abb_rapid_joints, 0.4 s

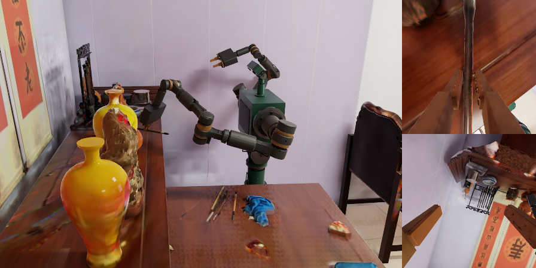R joints 145 43 101 119 126 -65 12, 188 -501 531, 94 1 -35, -13 95 -30, 72. L joints -16 99 -14 -48 -84 84 -24, 621 56 282, 37 -26 -89, -57 -82 0, 13. Camera 523 1836 893, -10 -93 -34, -99 11 0
T_ROB_R: MoveAbsJ [145.2,42.7,101.3,119.3,125.6,-65.1,12.3], vmax, fine, tool0;
T_ROB_R: g_MoveTo 72.0;
T_ROB_L: MoveAbsJ [-16.2,99.0,-13.5,-47.9,-83.8,83.7,-23.7], vmax, fine, tool0;
T_ROB_L: g_MoveTo 13.1;

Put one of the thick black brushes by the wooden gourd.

T_ROB_L: MoveAbsJ [-14.3,98.1,-12.9,-50.5,-82.6,82.8,-25.3], vmax, fine, tool0;
T_ROB_L: g_MoveTo 0.0;
